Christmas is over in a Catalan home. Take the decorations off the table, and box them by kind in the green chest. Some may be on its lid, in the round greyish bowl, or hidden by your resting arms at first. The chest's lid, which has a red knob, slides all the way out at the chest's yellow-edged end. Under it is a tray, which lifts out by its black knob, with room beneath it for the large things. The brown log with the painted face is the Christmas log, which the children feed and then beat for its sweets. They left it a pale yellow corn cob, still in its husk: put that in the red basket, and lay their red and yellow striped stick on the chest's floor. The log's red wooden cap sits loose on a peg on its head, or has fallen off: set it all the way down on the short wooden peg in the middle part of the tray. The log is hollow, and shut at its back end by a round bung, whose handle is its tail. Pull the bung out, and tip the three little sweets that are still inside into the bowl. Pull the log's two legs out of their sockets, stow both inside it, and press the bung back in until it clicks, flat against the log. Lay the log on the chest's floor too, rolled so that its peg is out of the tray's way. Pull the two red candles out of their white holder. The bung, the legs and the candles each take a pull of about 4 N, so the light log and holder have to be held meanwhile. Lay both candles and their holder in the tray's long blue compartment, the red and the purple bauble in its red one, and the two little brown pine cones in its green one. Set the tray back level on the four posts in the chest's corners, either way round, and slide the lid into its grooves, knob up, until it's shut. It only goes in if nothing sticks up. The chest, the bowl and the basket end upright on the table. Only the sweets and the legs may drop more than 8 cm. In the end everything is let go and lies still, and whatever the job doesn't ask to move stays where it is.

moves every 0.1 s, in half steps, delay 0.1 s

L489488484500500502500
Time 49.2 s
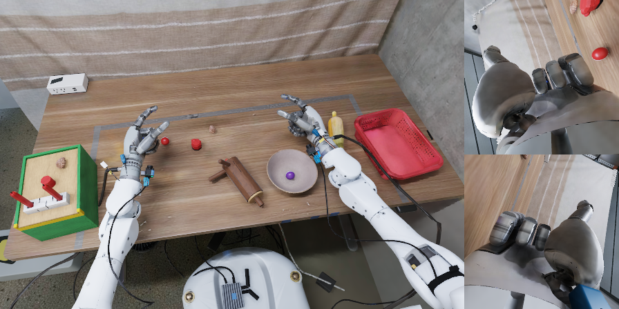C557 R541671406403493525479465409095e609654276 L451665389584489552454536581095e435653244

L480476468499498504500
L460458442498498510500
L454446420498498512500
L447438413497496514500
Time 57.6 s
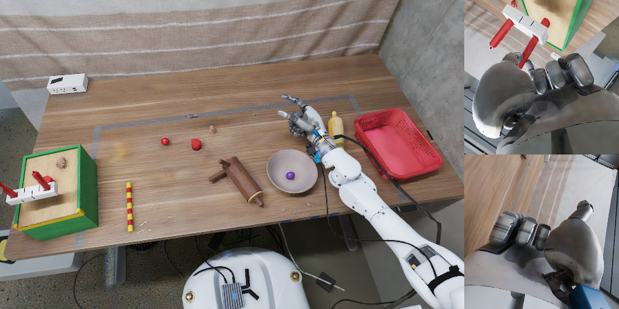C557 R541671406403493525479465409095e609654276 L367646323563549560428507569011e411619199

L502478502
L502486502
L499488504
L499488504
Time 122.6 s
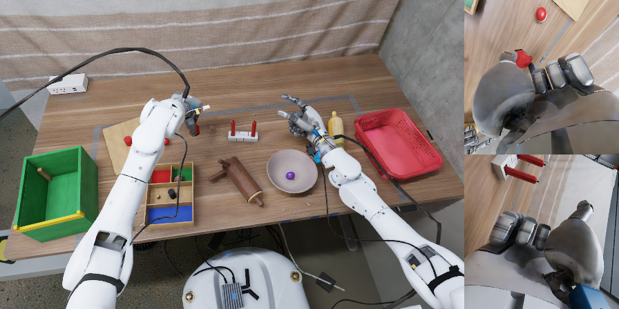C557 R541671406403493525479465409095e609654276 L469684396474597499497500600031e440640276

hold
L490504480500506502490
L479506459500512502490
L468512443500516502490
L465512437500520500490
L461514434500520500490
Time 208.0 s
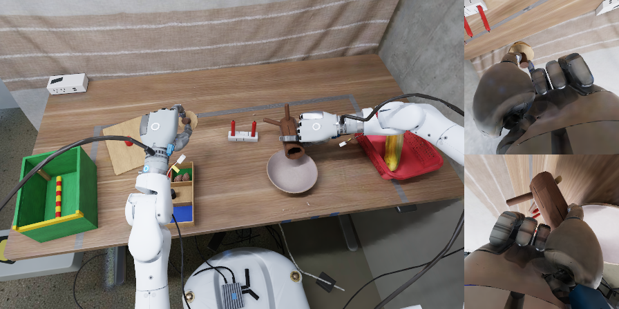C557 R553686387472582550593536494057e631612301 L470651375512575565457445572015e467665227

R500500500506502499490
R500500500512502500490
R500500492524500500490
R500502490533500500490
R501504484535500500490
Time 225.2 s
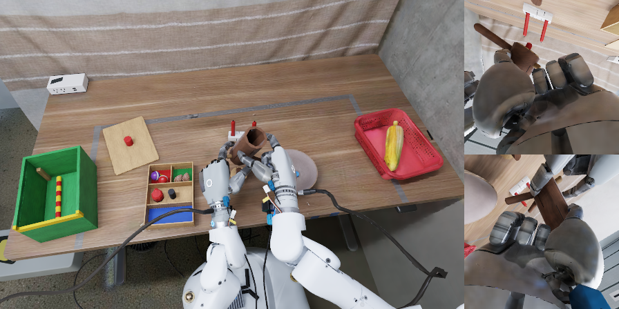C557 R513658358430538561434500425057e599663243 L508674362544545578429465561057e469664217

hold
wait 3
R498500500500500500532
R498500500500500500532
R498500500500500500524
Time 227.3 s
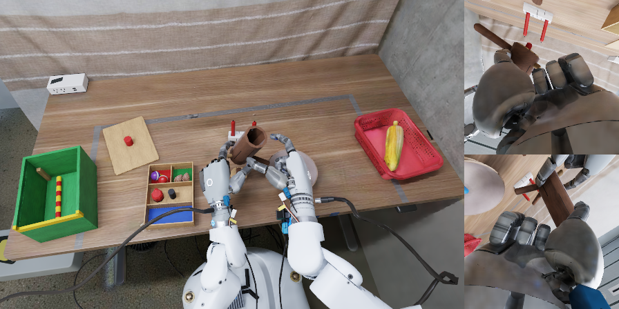C557 R521653351430537561434500425083e606660234 L509673362543546578429465561057e469664217

R512496490
R512494490
R509496494
R505500497
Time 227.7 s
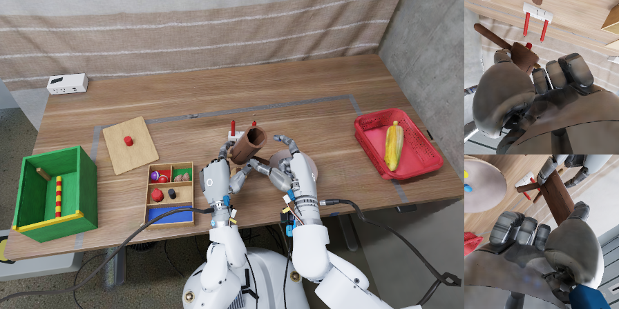C557 R523652349430537561434500425083e607659232 L509673362543546578429465561057e469664217

Re496500491
Re496500491
hold
hold
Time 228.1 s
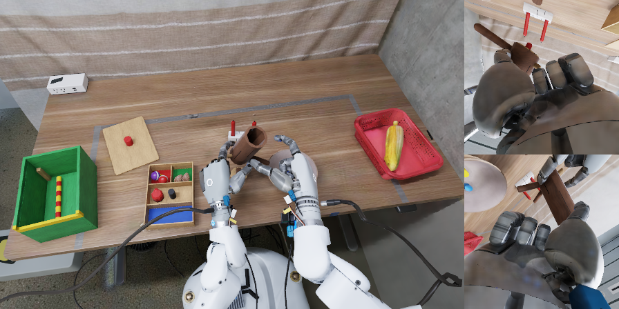C557 R524652349430537561434500425083e607659231 L509673362543546578429465561057e469664217

hold
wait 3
R504498503499496506466 L496482499503504496490
R505496505498494512466 L492466500503506493490
R513496508497492518489 L483446503506508491490
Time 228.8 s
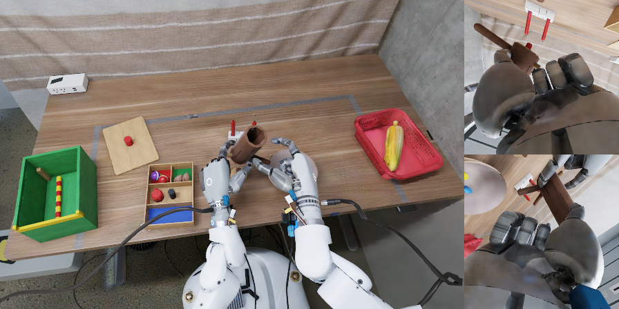C557 R524652349428536559436497423057e608658230 L509671362546544577429466562057e468664217

R515494509496490524500 L479434504506510491490
R519498510496492520500 L479434504506510491490
R518500512494494519500 L479434504506510491490
R516500511494492519500 L481436503506510491490
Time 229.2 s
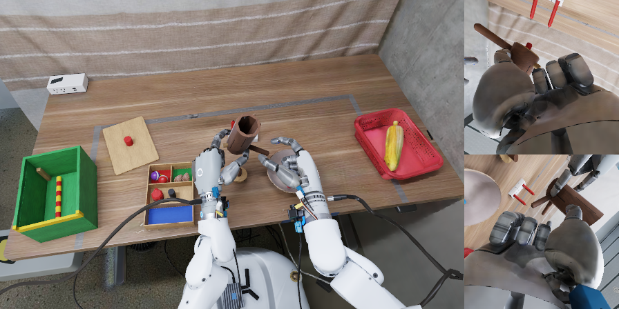C557 R525651351419525553443485419049e611656227 L506659362555537575431469566057e464664217

R517496509497494518500 L479440504508508491490
R515500507498496512500 L485460503505506495490
R513500508497494516500 L489470504503504496490
R512498510496492522500 L491470502503504496490
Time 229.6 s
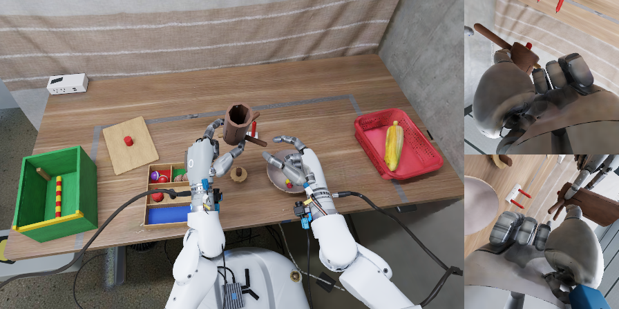C557 R527650352414516547450476417049e613655225 L503649363561531573433470568057e460663217

R514498511496492520500 L491470502503504496490
R516498511496490524500 L493484503
R518498513495490526500 L496494501
R518500512497494518500
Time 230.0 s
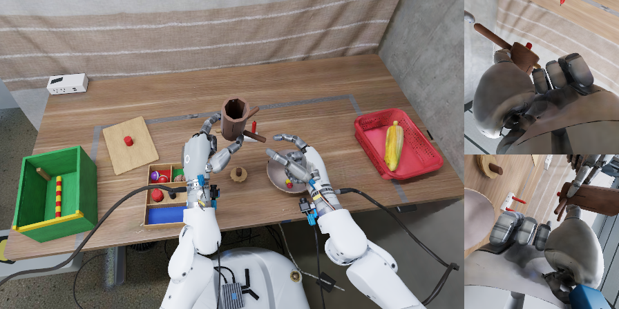C557 R529649354408502540462466414049e614654225 L502645363563529572434471569057e459663217

R514500511495494515500
R512498510494490521500
R514496511496492520500
R514496513497494516500
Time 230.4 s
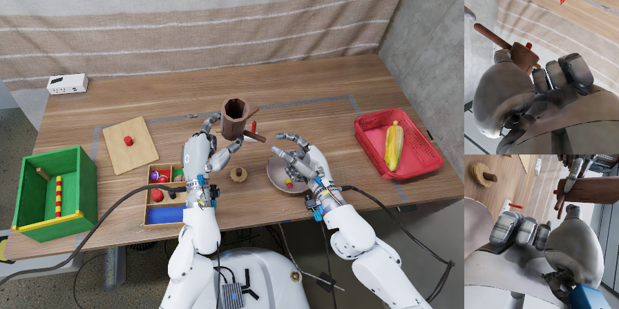C557 R531649355406491534473458414049e613654225 L502645363563529572434471569057e459663217

R508496510497494516500
R507496507500498510500
R503498505
hold
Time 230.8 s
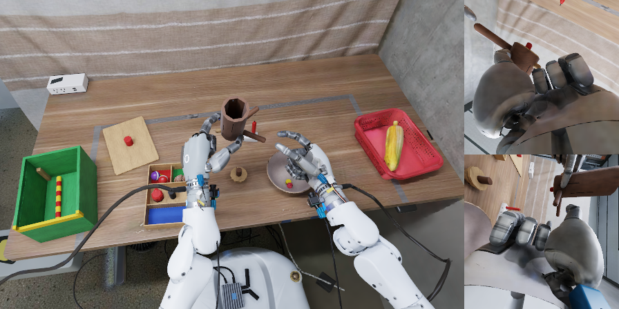C557 R533649357407483531479455413049e613655225 L502645363563529572434471569057e459663217

hold
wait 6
R487504502500498500491
R475506503500498502491
R464506506
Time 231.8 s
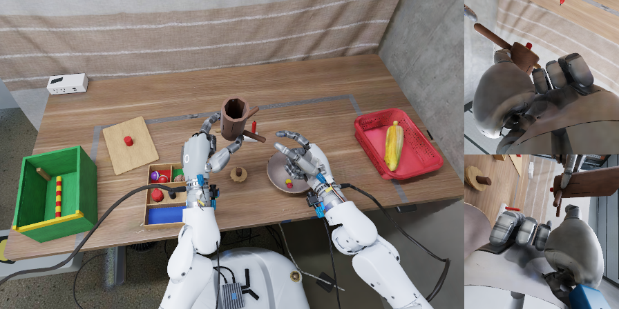C557 R531649357407483531480455413044e612655226 L502645363563529572434471569057e459663217

R464504508499498504500
R468502508
R480502507
R483500505
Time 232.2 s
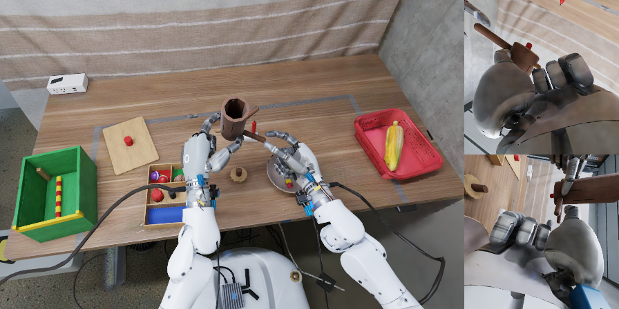C557 R525649358406481530482454413041e608658229 L502645363563529572434471569057e459663217

R485500505
R485498505
R487500506
R489500504
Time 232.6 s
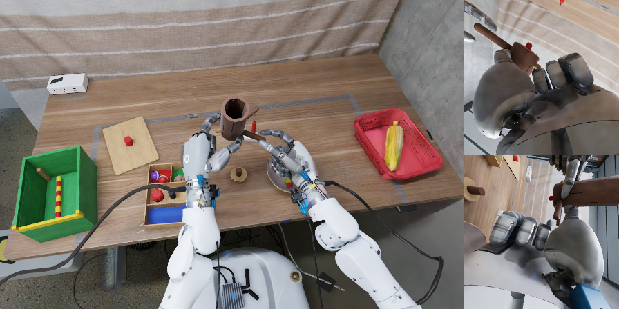C557 R522649359407481530482454413041e607659230 L502645363563529572434471569057e459663217

R489500504
R489500504
R491500502500500500460
R498502502500500500460
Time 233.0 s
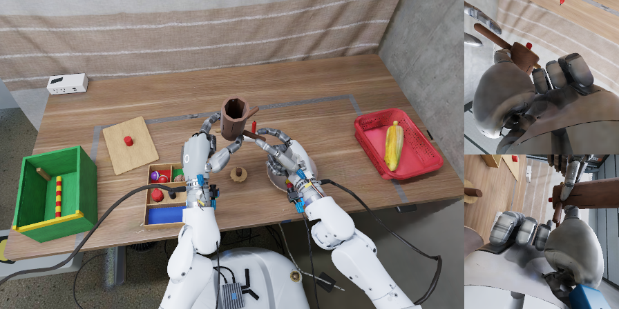C557 R520649360407481530482454413026e605659232 L502645363563529572434471569057e459663217

R500502500500500500492
R498502500500498500493
R498502500500498500493
hold
